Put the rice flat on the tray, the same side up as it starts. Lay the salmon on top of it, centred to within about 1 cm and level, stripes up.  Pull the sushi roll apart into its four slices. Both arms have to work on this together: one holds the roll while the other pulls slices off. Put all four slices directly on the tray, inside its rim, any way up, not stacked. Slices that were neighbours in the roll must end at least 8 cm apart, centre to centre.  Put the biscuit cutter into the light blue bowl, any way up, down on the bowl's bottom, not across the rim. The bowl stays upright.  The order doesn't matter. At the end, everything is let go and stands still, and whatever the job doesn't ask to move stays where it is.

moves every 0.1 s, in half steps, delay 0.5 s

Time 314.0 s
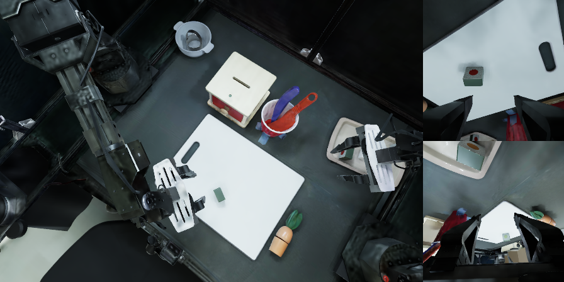C576 R577651269462593498509501400058 L491648255537591518539502408051

R443506485498488499500
R438508485498488499500
R423506479498484499500
R444506483498488499500
R444506483498490499500
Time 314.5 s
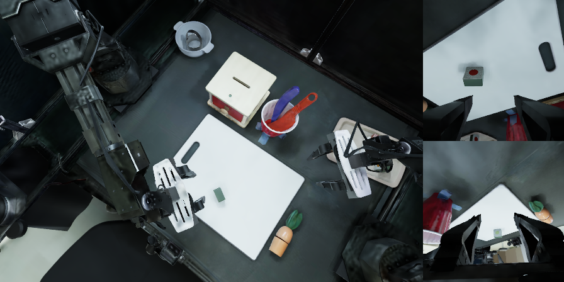C576 R562651265463592493521501402058 L490648255537591518539502408051

R437506484499492497500
R421506478499488497500
R442506482499490497500
R443506485498492499500
R436508485498494499500
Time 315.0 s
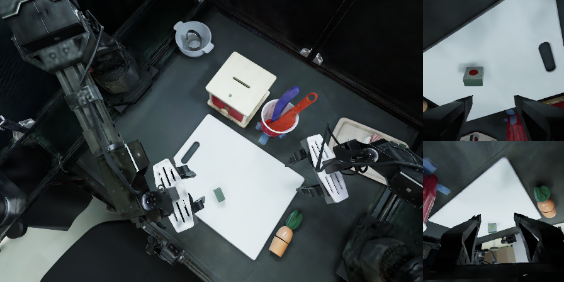C576 R549651262463592490529501404058 L490648255537591518539502408051

R420506480498492499500
R442506482500494500500
R444506483500494500500
R436504485
R421504478500494500500
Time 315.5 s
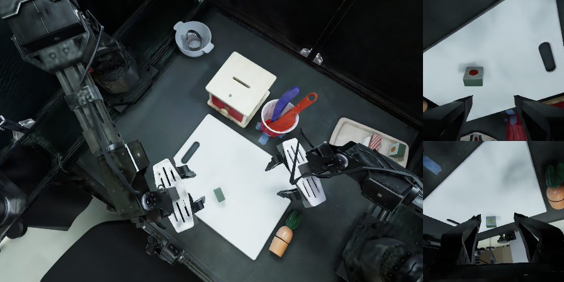C576 R536651259463592487535501406058 L490648255537591518539502408051

R442504482
R447508485
R450512488
R446512486
R454510486
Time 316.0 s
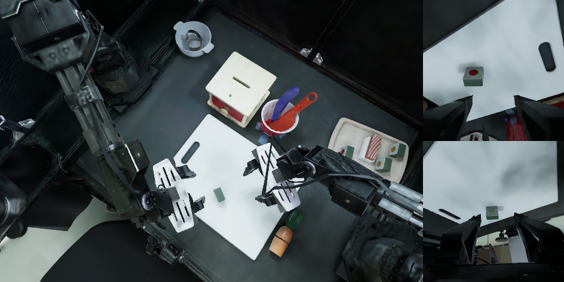C576 R521651255463592486538501407058 L490648255537591518539502408051

R463510488
R477506493
R484512496
R488516496
R491518495
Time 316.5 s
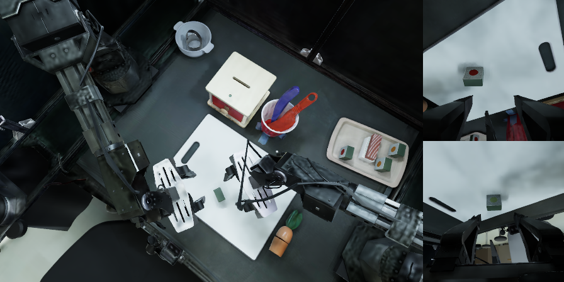C576 R509652252463592485539501408058 L490648255537591518539502408051

R492518494
R489518495
R490520493
R492514494
R494508495
